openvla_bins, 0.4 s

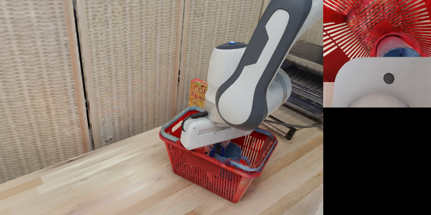R 143 127 735, -2 87 49, 92 -17 35, 21. Camera 570, 2 -87 -49

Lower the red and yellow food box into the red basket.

130 77 120 129 124 125 90
